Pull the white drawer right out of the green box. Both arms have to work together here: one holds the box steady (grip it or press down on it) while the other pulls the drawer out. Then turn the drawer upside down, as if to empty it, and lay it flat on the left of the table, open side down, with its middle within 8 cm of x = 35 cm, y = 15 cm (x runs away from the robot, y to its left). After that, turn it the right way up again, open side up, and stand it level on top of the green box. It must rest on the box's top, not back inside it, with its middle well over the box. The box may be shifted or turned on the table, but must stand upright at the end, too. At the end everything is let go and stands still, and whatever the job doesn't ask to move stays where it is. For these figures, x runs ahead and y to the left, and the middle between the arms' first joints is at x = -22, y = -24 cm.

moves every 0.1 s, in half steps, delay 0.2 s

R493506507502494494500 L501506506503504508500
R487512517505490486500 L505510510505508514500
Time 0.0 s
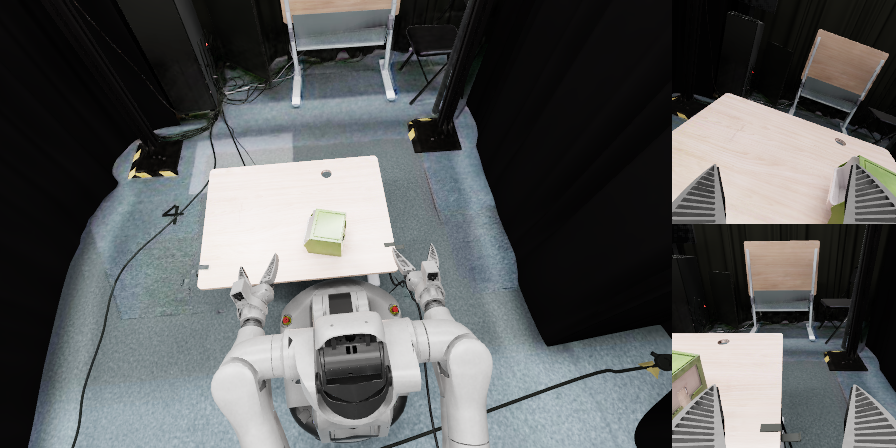C560 R553770383490533594599500511119e550732220 L429770373490533594593469521119e455729210

R475518532512482477485 L510518519508516525487e418510495
R464522541514476473485 L514520527513522533487e400518500
R451532552517466465478 L519530534516528544481
R447536562522462458486 L523534540518532550488
R444538566524460454478 L522536544520534554481
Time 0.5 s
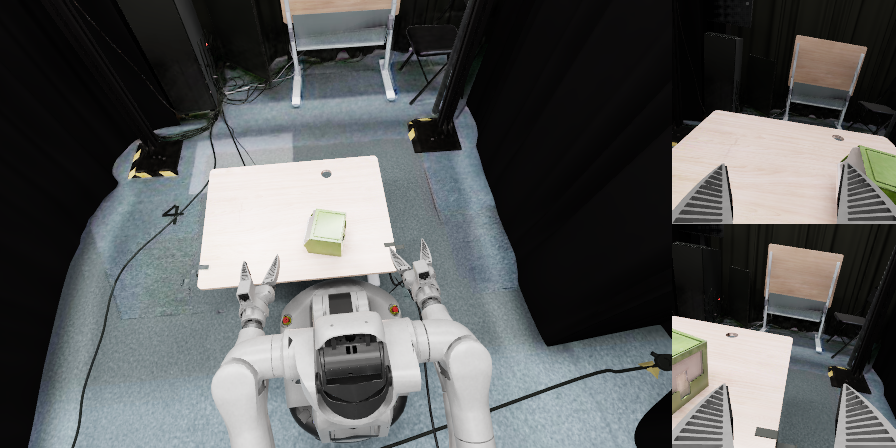C560 R547778390480529594594478527095e560740226 L431775378497523597600492505098e442733211

R440538565522458454485 L522534544522534554487
R440538565522458456478 L522534544522534552480
R442538565522460456486 L522534544520534552487
R444538566522460454478 L520534546520534554480
R446536568524460454485 L520532546522534554487
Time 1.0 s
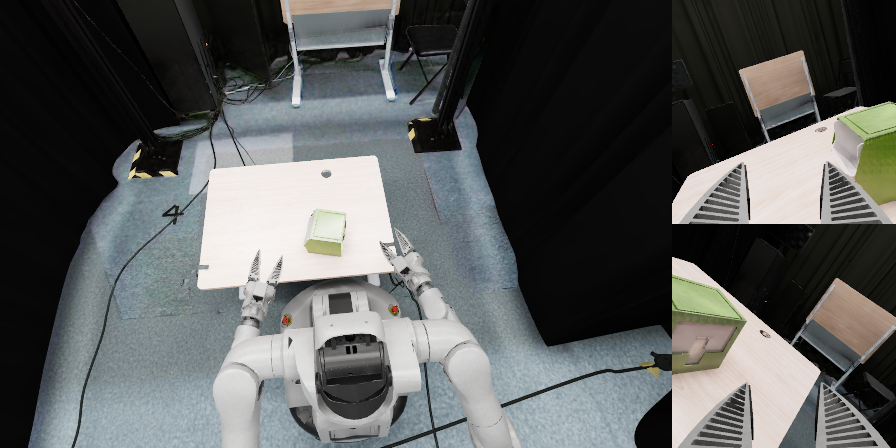C560 R534791404458525587562438547055e579754246 L436786388518510598589540479064e424744224

R446536568524458454477 L518532546522532554481
R448536568522460454485 L516532546522532554488
R450536564522460454481 L516530546522534552480
R453536560524462456488 L516530546522534552487
R454540546522464458492 L518530548520532552482
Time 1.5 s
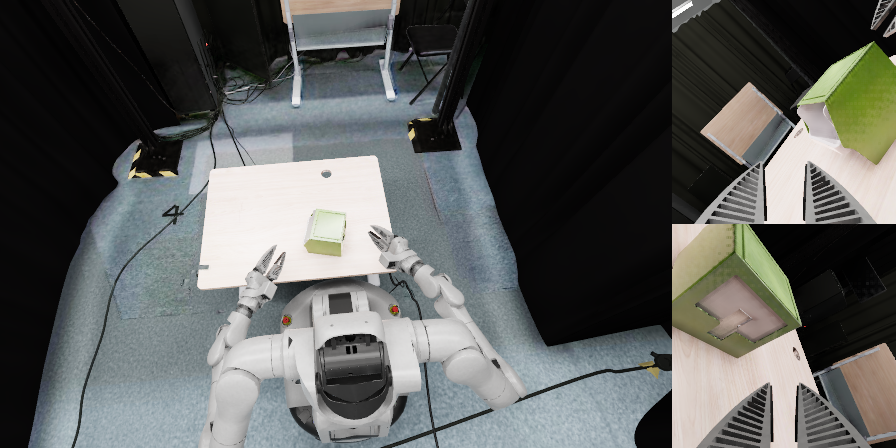C560 R521805418440531574513413547016e591761273 L440797397543508590552579468030e407751243

R453540532521466462500 L518530548520532552488
R458534517517474469500 L524534554520530550490
R467528507512482477500 L527536560520530548500
R474520502509486485500 L525528556517522536500
R482516500507490491500 L520518552514516527500
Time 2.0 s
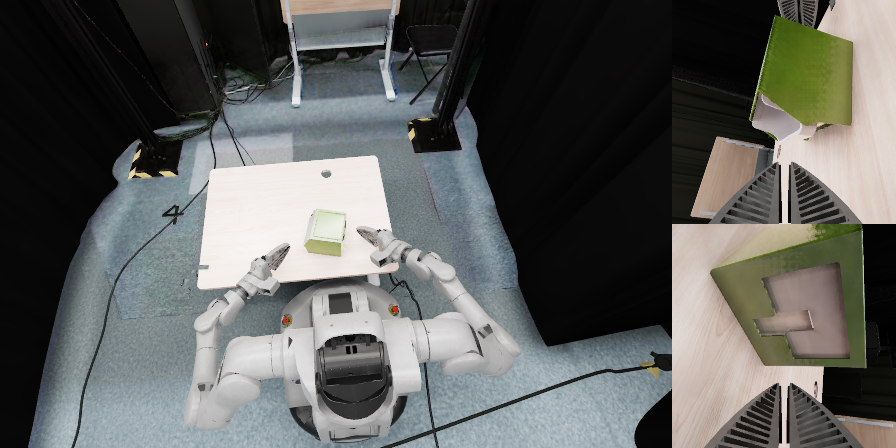C560 R512817424434541562474409532006e594762292 L447810408561519577501597475004e397753265

R490506501502494494500 L519516538508512519500
R494500499 L509510533507508515500
L502504518503504508500
R496498498 L497496510
R496498498 L498498504
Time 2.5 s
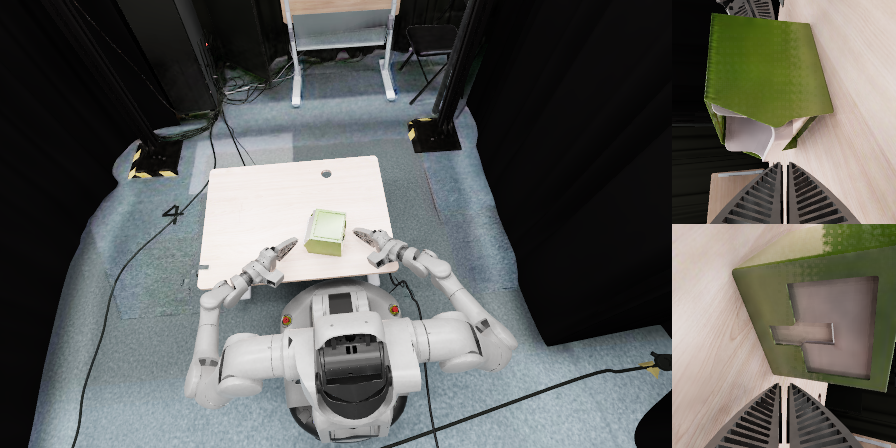C560 R510819424433543560468410529006e594762295 L451814416565524572484597482004e394753278

R496498500
hold
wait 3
R494500499 L504500498
R488500501 L510500497
R482500504 L519502494
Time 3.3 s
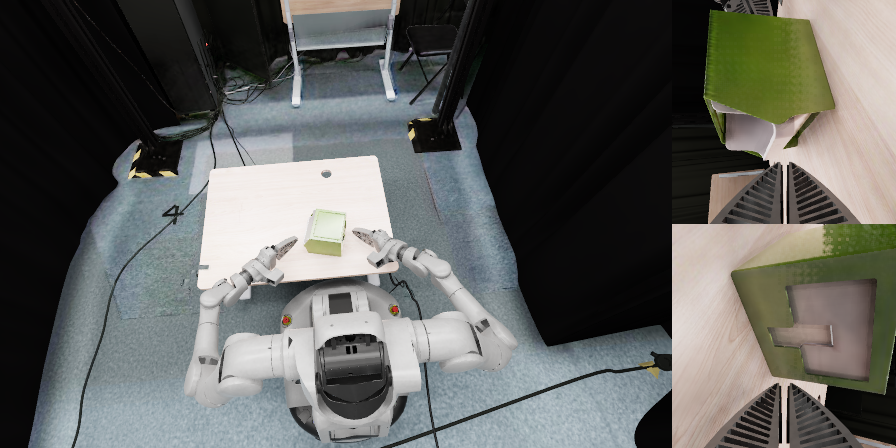C560 R509819424433543560468410528006e593762295 L451814417565524572483597482004e394753279

R479500508 L525502490
R481498508 L525504490
R485498509 L523504492
R489498515502498500500 L519502486500500498500
R490498521500496500500 L516502479502500496500
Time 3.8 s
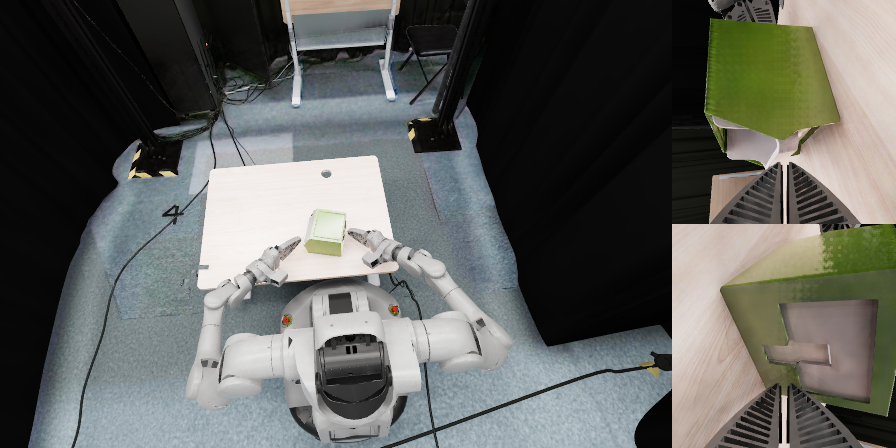C560 R504819424432543559468410528006e591763297 L455813416565524572483597483004e395754276

R489498531500490498500 L519504469504500494500
R485498535500486498500 L521504464506500495500
R480496543500482498500 L530504458506500495500
R476492546500482498500 L536504457507500493500
R472488546500482498500 L546504460507502493500
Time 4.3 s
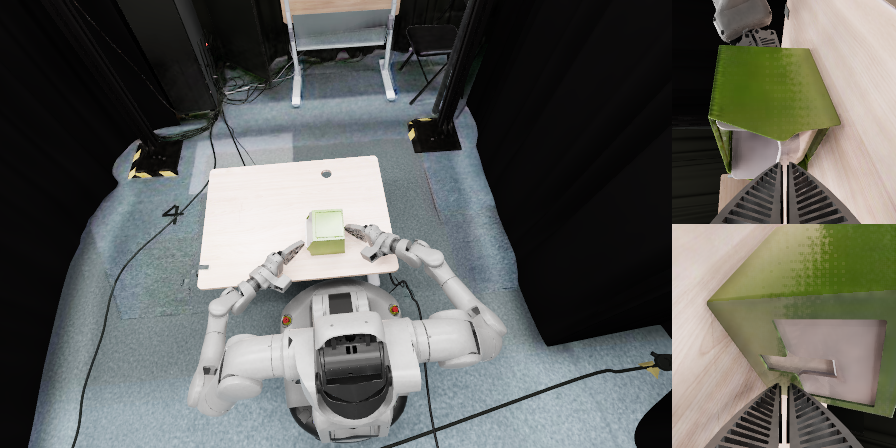C560 R500821430427545552464411526006e587762309 L459813410565518574487598487004e397755272

R470488546500480500500 L549506464507502493500
R466488541500480500500 L553506470507502493500
R465488539500480498500 L552504476507500493500
R467486531500484498500 L545504486506500495500
R472486526500488500500 L539504489504500496500
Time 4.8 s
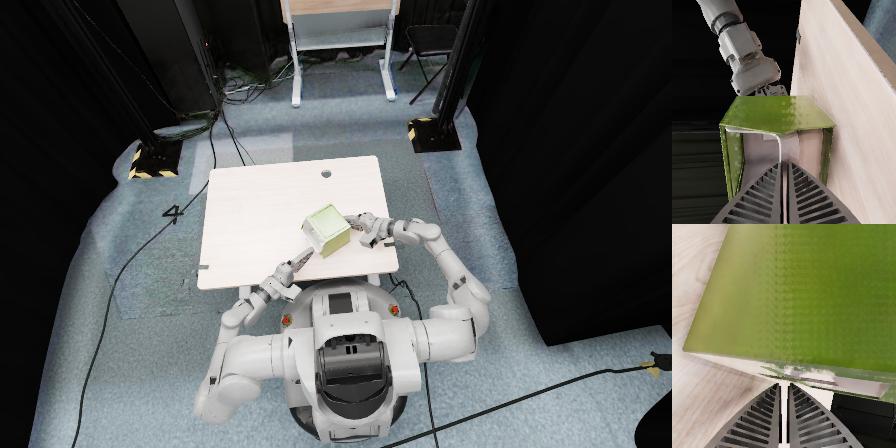C560 R494821439420547538458412521006e580757330 L471812403566508574494600494004e401757267

R482490519502492500500 L524504496
R489492513 L518504496502500498500
R499484512 L509504493
R507478513 L501504492
R515454517 L491504491
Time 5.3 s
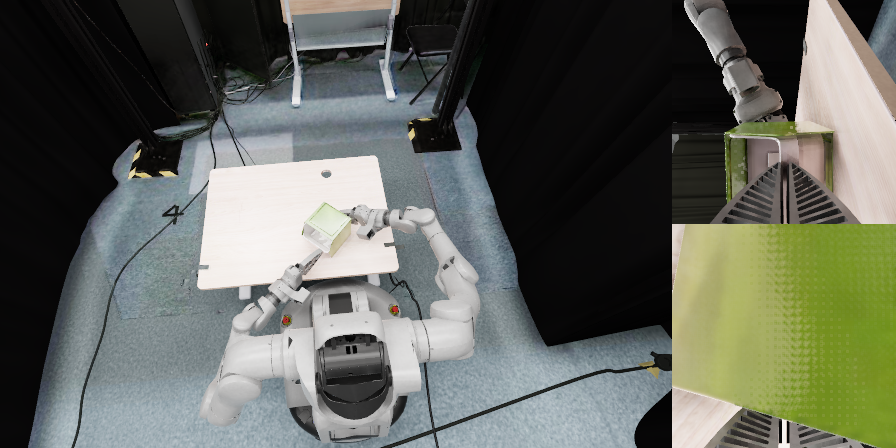C560 R489819443418547533456412517006e574752341 L477812402566505575496600497004e404759266

R518432522 L483504491
R511416515 L476504496500500498517
R505410506e524490500 L476504502500500498517
R501416490 L475500512500500498526
R502424482500504500500 L479498516502502498519
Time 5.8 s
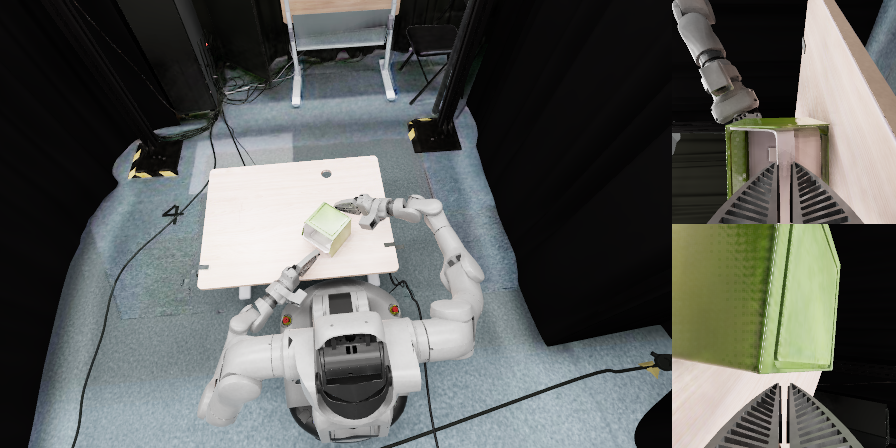C560 R491803446418547533456412518006e577750341 L473813401566504575496600497014e403759267

R494456457500514500500 L483498515502502498510
R487490435500520498500 L489500509
R481518414496522498500
R483522416496522500500
R488522433498518502500 L504500496
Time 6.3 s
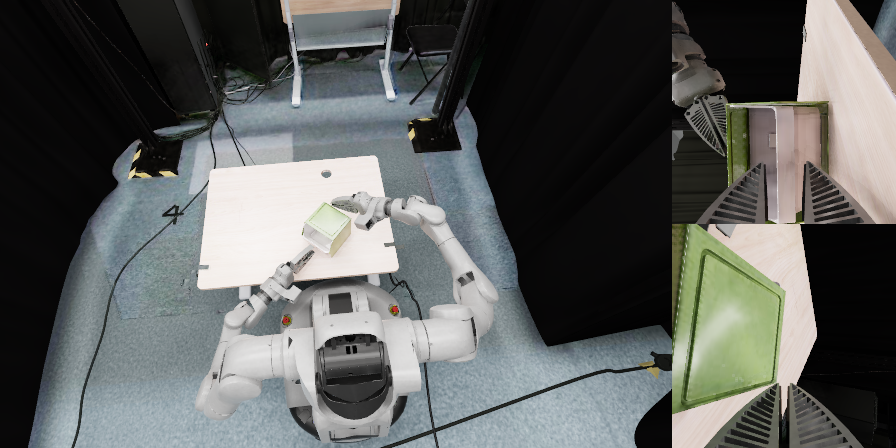C560 R488789435422547542458412521006e586757325 L468813405566503575497600498035e401758271

R492518449498514502500 L504500496
R498510476498508500500
R502506494
R507502507
R507502507
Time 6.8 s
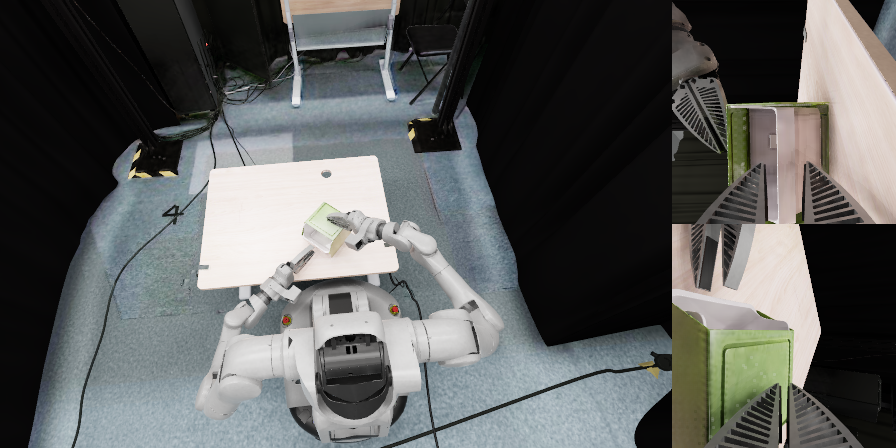C560 R485791423426547548460412525006e588763309 L468813404567503575497600498035e401758271

R507502507
R507502507
R506502504
R504502502
hold
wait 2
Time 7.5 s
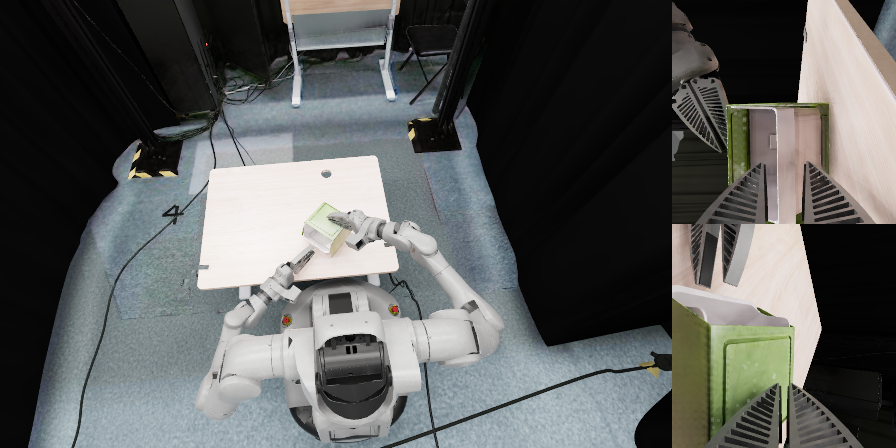C560 R485791424427547549460412526006e588763309 L468813404567503575497600498035e402758271

R500502500 L505500508500496500500
R500504500 L509500517500492500500
R500508500 L512500521500492500500
R498510500 L514500521500492500500
R496510498 L512500521
R495510494 L510498519
R495510494 L507500517
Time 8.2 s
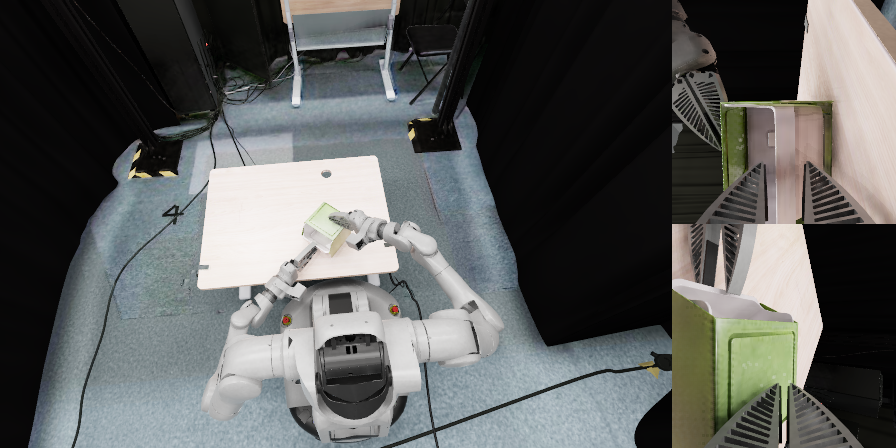C560 R486793425427547550460412526006e587763309 L471813408563503578498600498035e405760271

R493512493 L505500514
R493512491 L501500508500500500465
R493510489 L499500506500500500465
R491510487 L500498504500500500481
R489514487 L500496502500500500481
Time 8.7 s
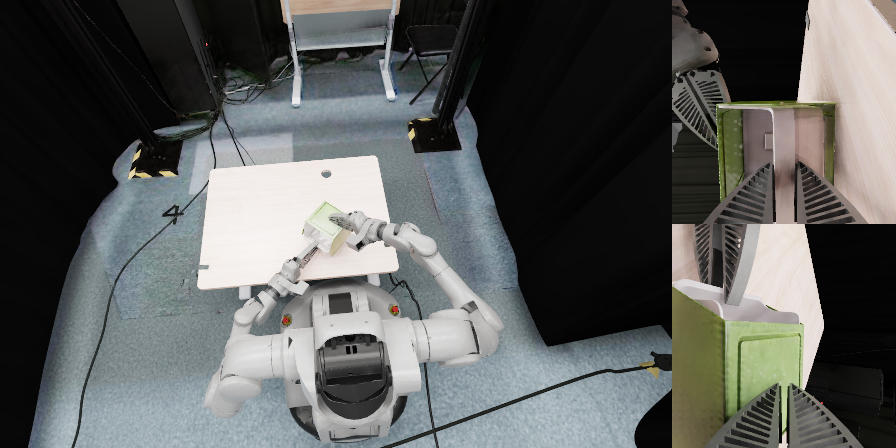C560 R486795425427547550461412526006e587763309 L473814411563503578497600498019e406761272

R491512487 L500496502500500500481
R493512487 L498496502
R495512488 L498496502
R495512488 L500496502
R495512488
R495512488
R495512488
R495512488
R495512488
R495512488
R495512488
R495512488
R495512488
R495512488 L494496496
R495512488 L489496489
R495512488 L480496474
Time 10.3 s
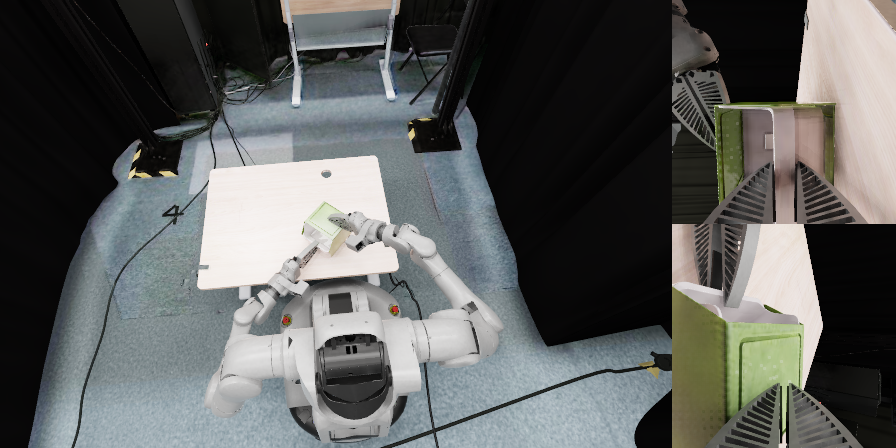C560 R486795425427546550461411526005e587763308 L472813411563504578497600498019e405761271

R495512488 L473496464
R495512490 L464496453
R495512490 L459498444
R495512490 L455498438
R497512490 L453498434
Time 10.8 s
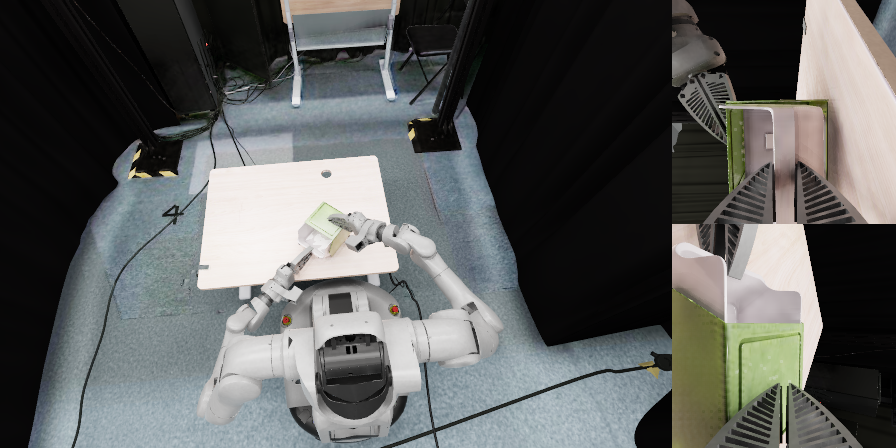C560 R485795425427546550461411525004e587763308 L465813402563504578497600498019e402757265

R497512490 L451500434
R499510492 L452500432
R499510492 L455500436
R499510492 L459500438
R499510492 L462494447
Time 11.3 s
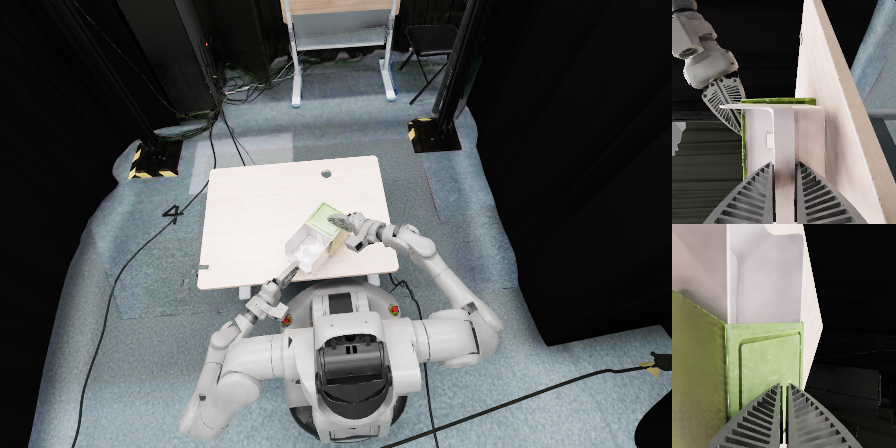C560 R485795425427546550461411525004e587763308 L453812386563503578497600498019e396749256

R499510492 L464490455498498500490
R499510492 L468480471498494500490
R499510492 L471474482498494500490
R500506496 L472470496495492494490
R502502498 L473470506489490485490
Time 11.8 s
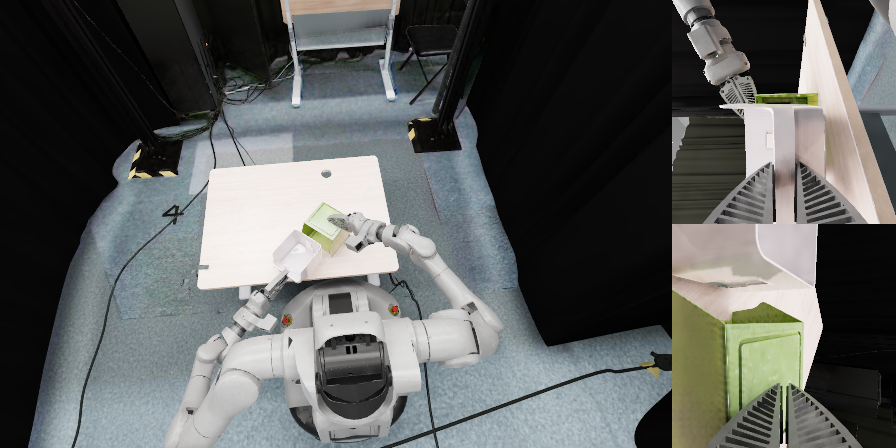C560 R485795425427546550461411525004e587763308 L444807378560503580498600498019e393743249

R502492500 L473468510480490472490
R502484500 L471468514475490462490
R506474497 L469472513468488447490
R510464495 L463476515463488437490
R523472486 L461484515462488431490
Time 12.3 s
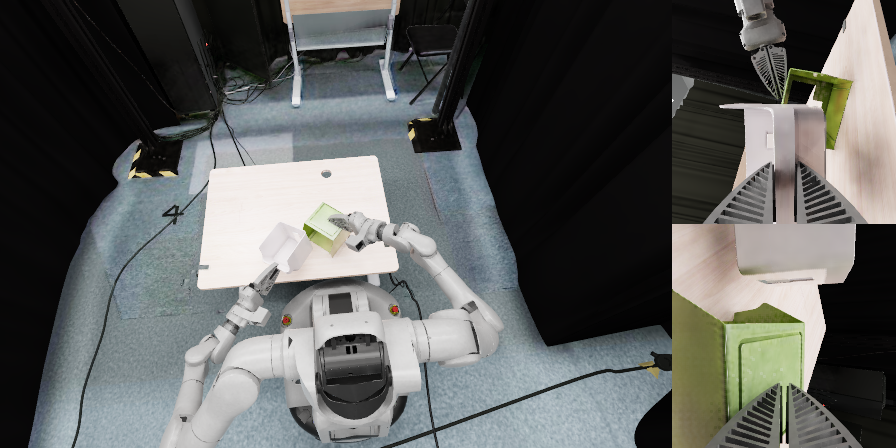C560 R486793424427548549460412526005e588763308 L436797382552501586529594482019e392739246

R532480477 L465492515463488435490
R520492480 L477502508474492456490
R524496474 L473508510476492452490
R541490465 L460506519470486431490
R550492454 L456506522470486427490
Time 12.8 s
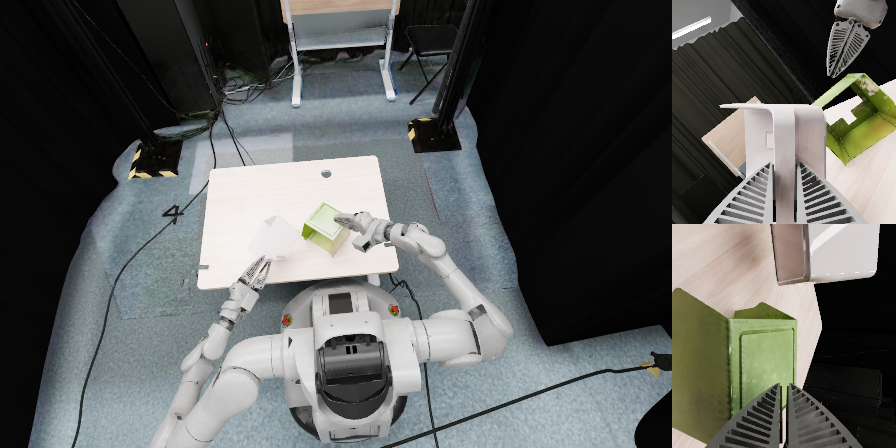C560 R493789421427548550460412526005e594760304 L428793386542498591576555466019e389736248

R527500464 L477508512482494454490
R529502462 L477506514482492452490
R544490459 L460504523476486428490
R553496448 L464506521475486418490
R549500446 L466508519479488418490
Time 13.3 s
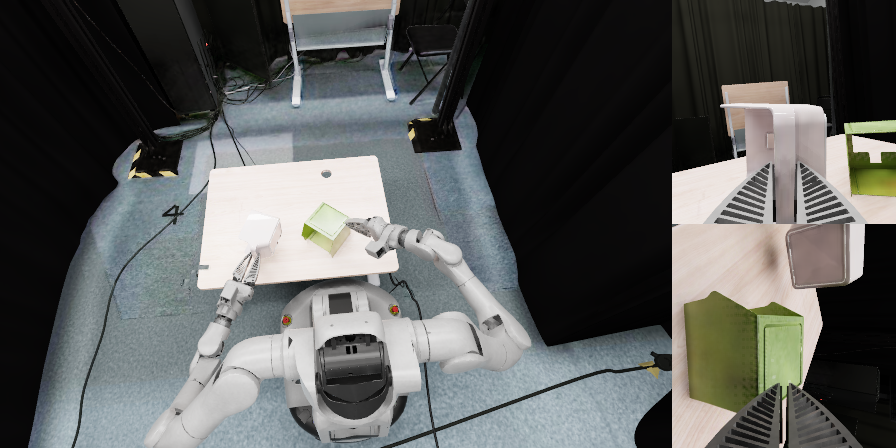C560 R505787413427547550461412526005e602756295 L417792392528496596596495471019e387736251

R545502446 L466506519483488416490
R536500453 L466504521485486414490
R530500458 L470502522487488415490
R519498469 L474506520489490415490
R510498477 L474510518493490417490
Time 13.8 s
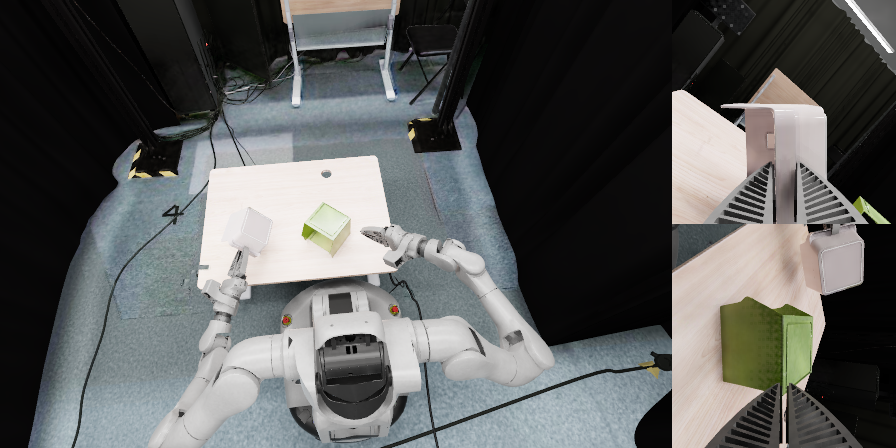C560 R518786404428548550460412526005e608750284 L406791398512496599565425489019e389738250

R501494486 L479514516496490427490
R495494492 L479520514497492438490
R492492497 L481524512498492454490
R494492498 L483524513501494466490
R494492498 L489530509500496480490
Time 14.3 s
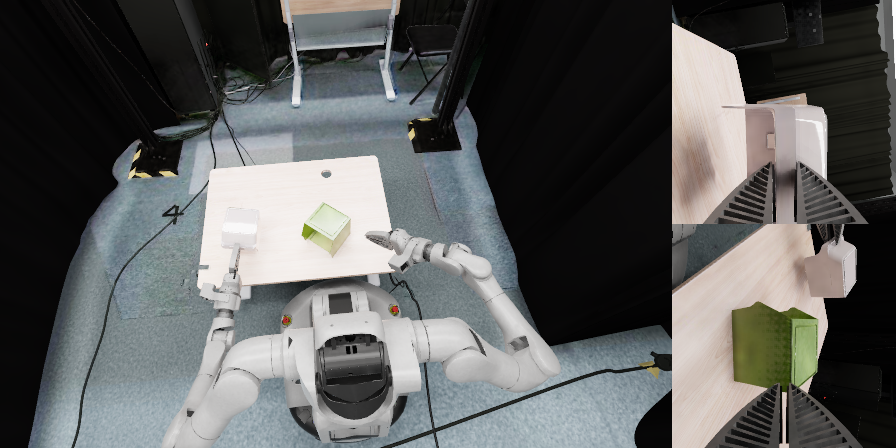C560 R520787401428548549460412527005e610748281 L398794402500497600510401497019e393743250

R496494500 L494528505501498492490
R498496500 L498528502
L500528500
L502524500
L504522500
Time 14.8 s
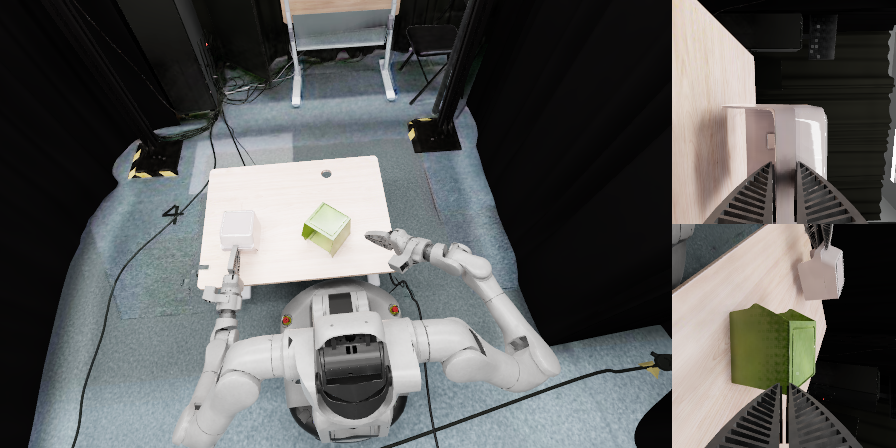C560 R519786401427548549460412526005e610748281 L396802403497497600501400497019e396748253

L504520500
L504518500
L504512500
L504506500
L506504499
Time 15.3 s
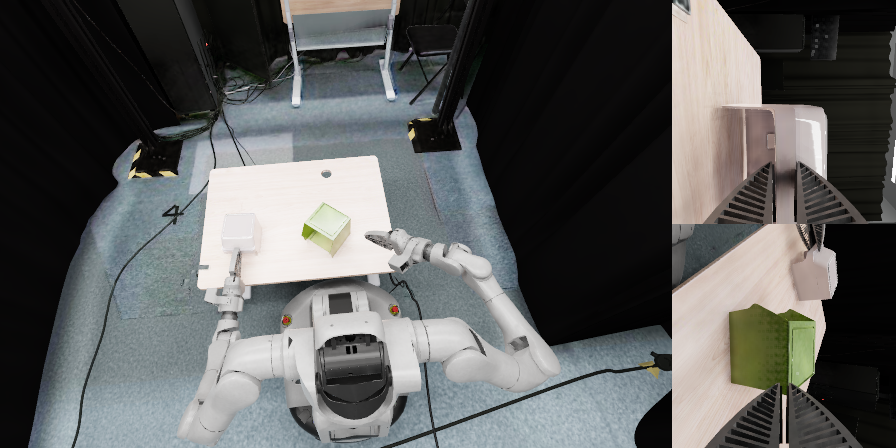C560 R519786401427548549460412526005e610748281 L396806404497497600501400497019e397750256

L506504499
L506502499500502500516
L506500499500502500516
L504500498500500502515
hold
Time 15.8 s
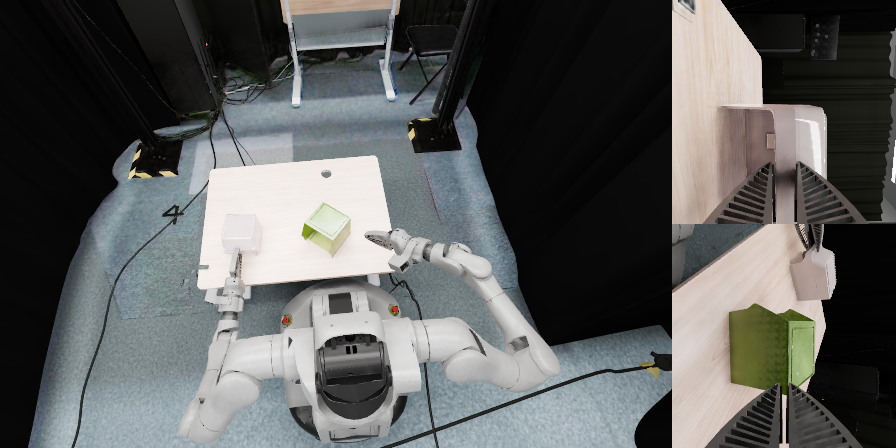C560 R519786401427547549460412526005e610748281 L396807404498497600500400497030e397751256

hold
hold
hold
L500502496
L499500490
L501500492
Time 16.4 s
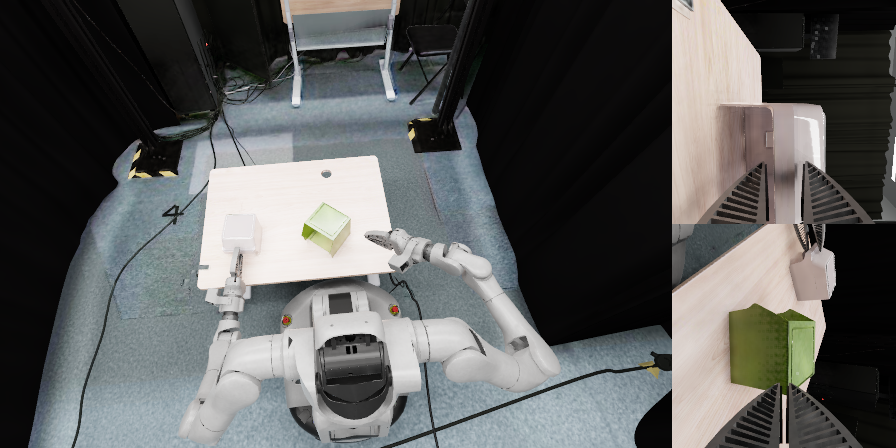C560 R519786401427547549460412526005e610748281 L397807403498497600501400497033e397751256

hold
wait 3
L500498504
L499500510
L501500512500500500494
L501502510500502498494
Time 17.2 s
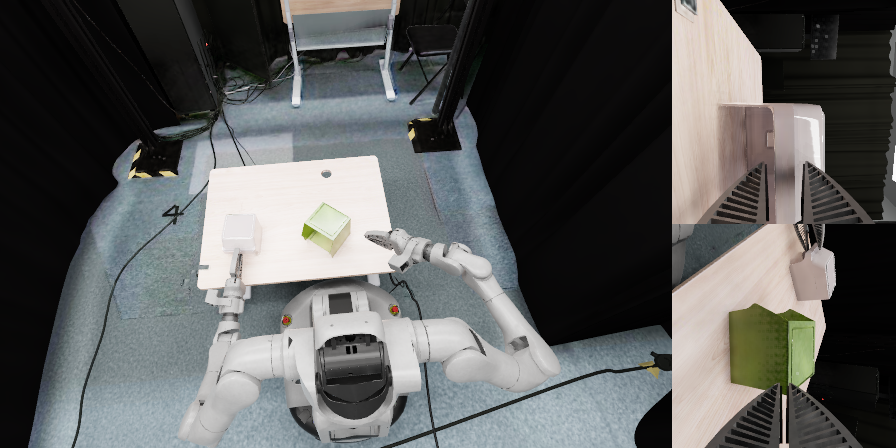C560 R519786401427547549460412526005e610748281 L396807403497497600501400497033e398750255

L501502506500502498468
L500500504500500500472
L500500502500500500481
L500500502500500500481
L502500502500500500481
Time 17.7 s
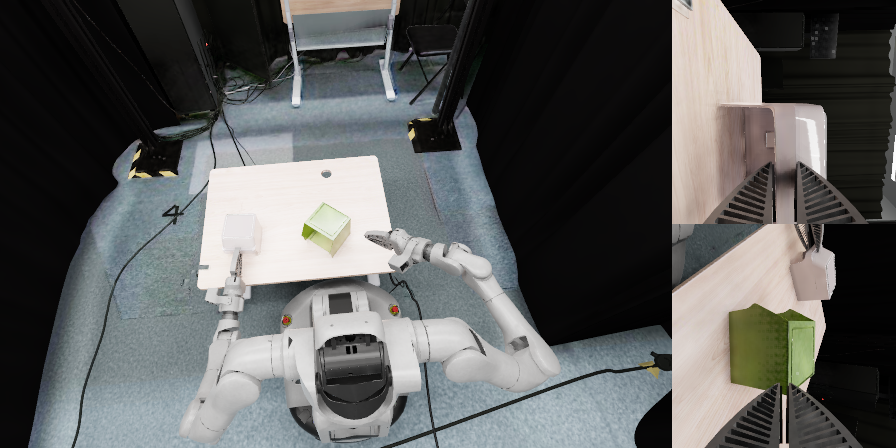C560 R519786401427547549460412526005e610748281 L397807404498497600501400497019e397751256

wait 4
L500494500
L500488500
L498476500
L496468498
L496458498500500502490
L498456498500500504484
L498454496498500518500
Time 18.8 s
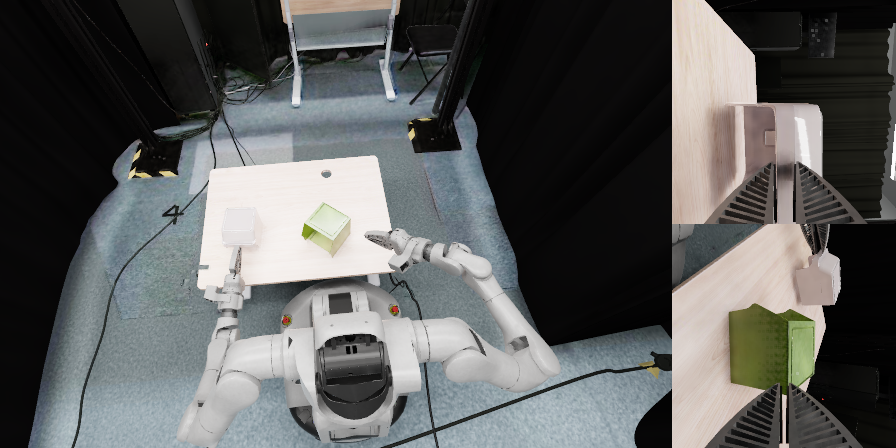C560 R519786401427547549460412526005e610748281 L397800405498497600502400497000e397749253

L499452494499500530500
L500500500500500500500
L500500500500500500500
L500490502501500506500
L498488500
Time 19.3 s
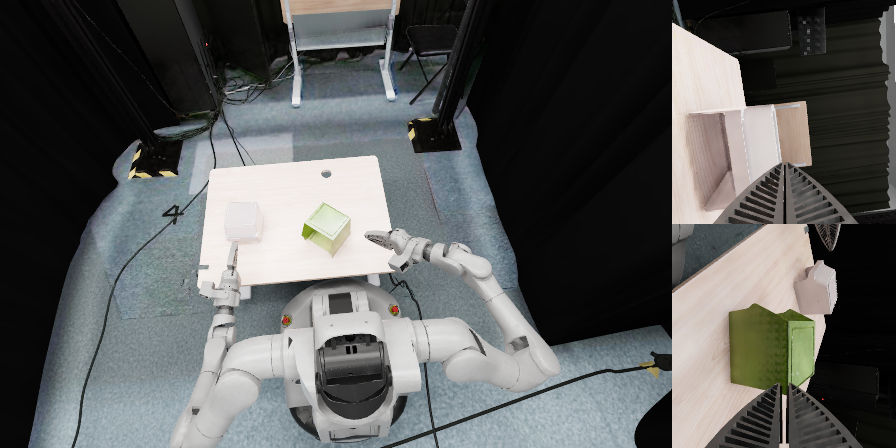C560 R519786401427547549460412526005e610748281 L397794405499497600512401497000e396746250

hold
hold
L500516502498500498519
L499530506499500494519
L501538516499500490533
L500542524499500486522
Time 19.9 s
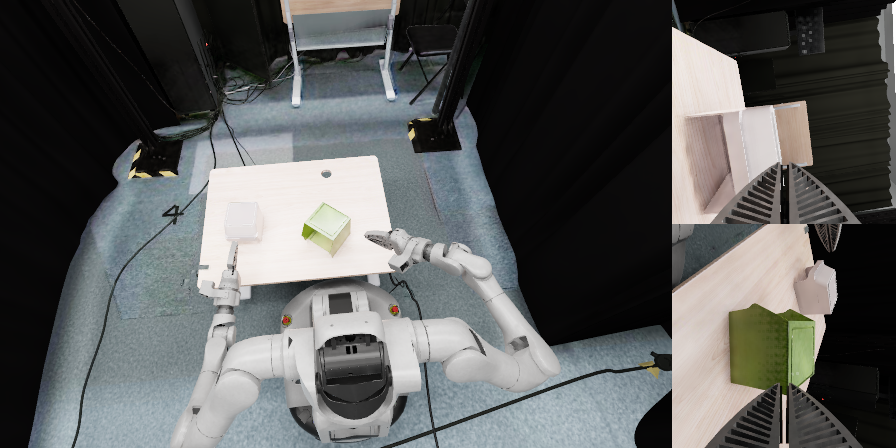C560 R519786401427547549460412526005e610748281 L397795405499497600513401497015e396747251

L500542528501500484511
L500538528501498486500
L498528522501498490500
L498518518501500494500
L497508510
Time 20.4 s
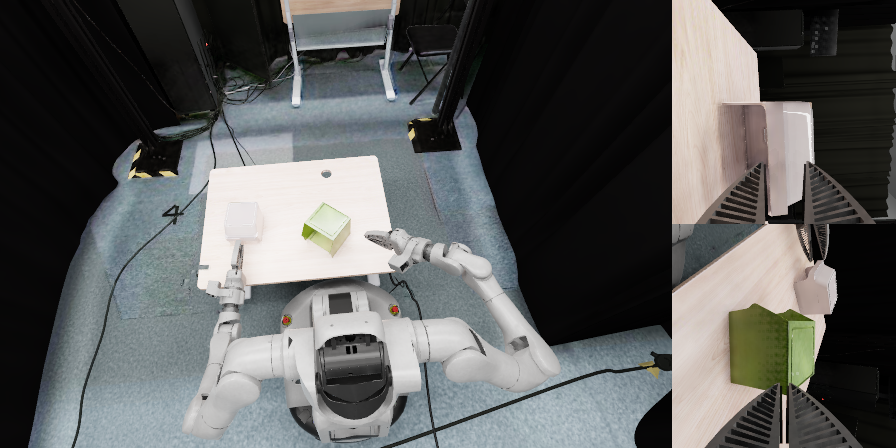C560 R519786401427547549460412526005e610748281 L397806411498498600503400498035e398752259

L498498504
hold
hold
L499498510502500496500
L498496518
L500496524502498498500
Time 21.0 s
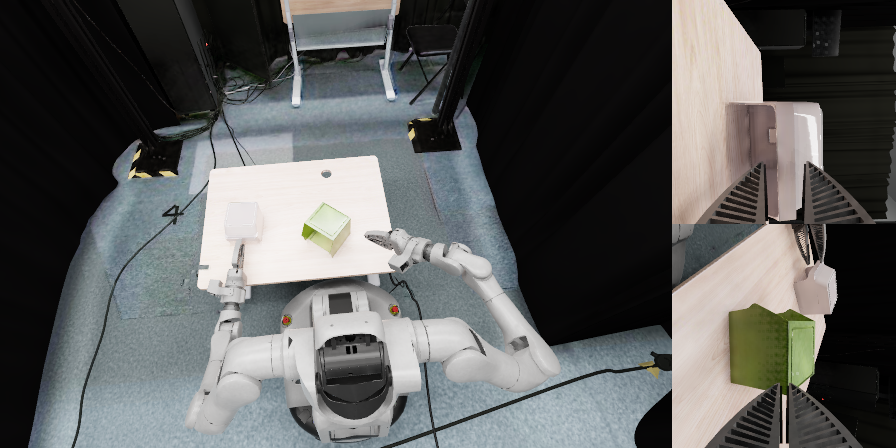C560 R519786401427547549460412526005e610748281 L397807412498498600502400498035e399754262

L500498526
L498502524
L498500520
L501502514500500500492
L501502510500500500492
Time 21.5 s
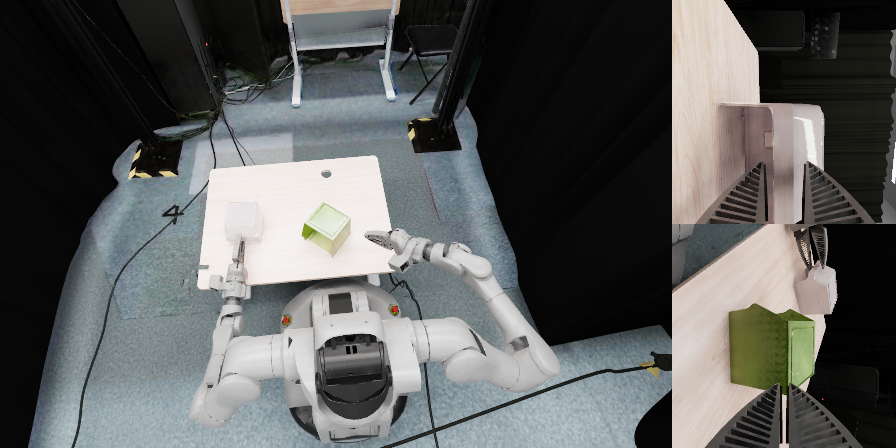C560 R519786401427547549460412526005e610748281 L397806418497496600500400496035e400756265

L501502506500500500468
L504502502500502500473
L504508500498502500477
L504510498498500500477
L504510498498500500478
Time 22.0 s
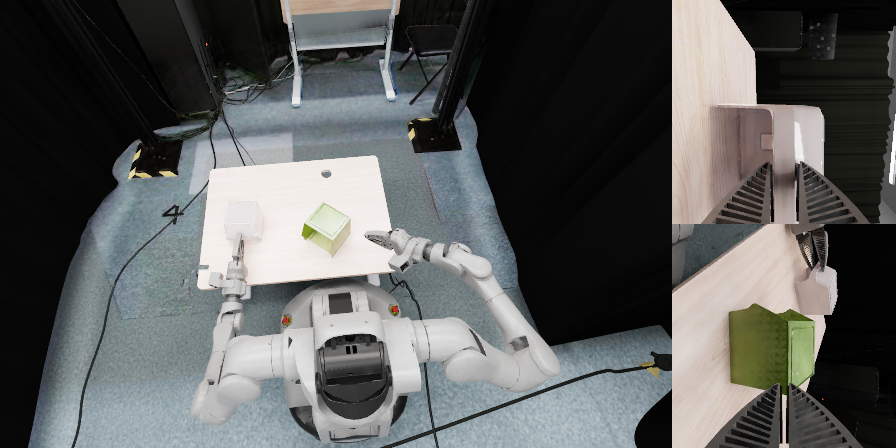C560 R519786401427547549460412526005e610748281 L397805419497495600500400495023e400756267

L504510498
L502508498
L502508498
L502508498
L502508498
L502506498
L502506500
L502506500
L502506498
L502506498
L502506498
L502506498
L502506498
L502508498498500500514
L502508496498500500507
L502506496498500500507
L498492498
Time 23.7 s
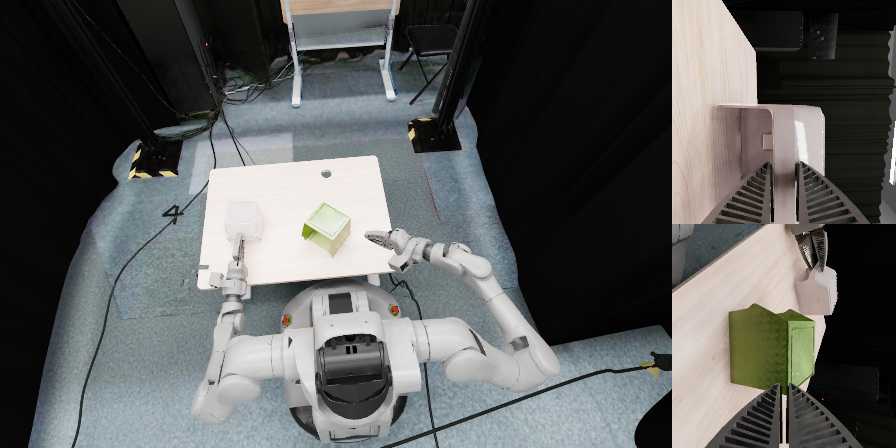C560 R519786401427547549460412526005e610748281 L397808419497497600500400497029e400756267

L498490500
L496492500
L496492500
L498494500
L498496500
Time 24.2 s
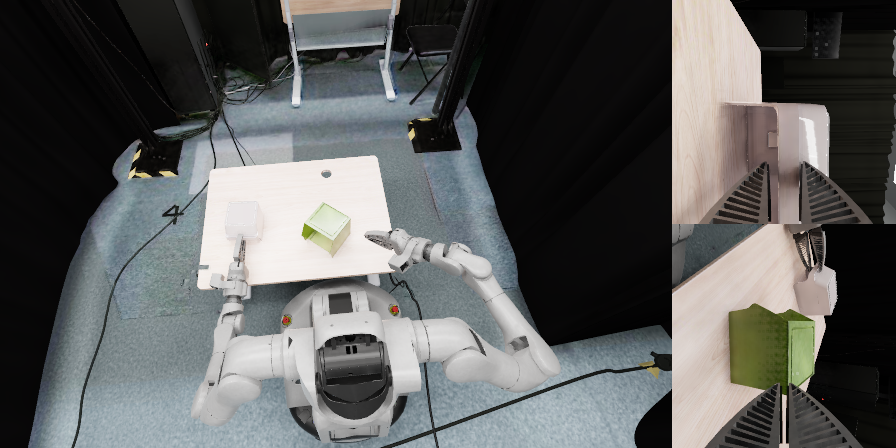C560 R519786401427547549460412526005e610748281 L397807419497497600500400497029e400756266

L498496500
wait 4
L500500502
L500498502
L500498502500502500471
L500500502500502500471
L498500502500500500481
